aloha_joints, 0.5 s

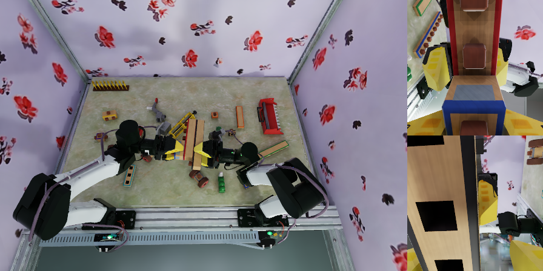R joints 28 84 16 80 -59 103, 196 -41 201, 6 99 10, -4 10 -99, 57. L joints -29 75 34 30 66 -80, 201 18 218, -9 -99 -9, 1 -9 100, 31. Camera -121 -44 912, 48 -3 -88, -2 -100 2
[-0.512, 1.312, 0.588, 0.520, 1.147, -1.399, 0.34, 0.482, 1.474, 0.277, 1.395, -1.022, 1.790, 0.62]

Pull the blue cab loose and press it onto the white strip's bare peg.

[-0.512, 1.312, 0.588, 0.520, 1.147, -1.399, 0.00, 0.479, 1.473, 0.327, 1.344, -0.969, 1.794, 0.61]
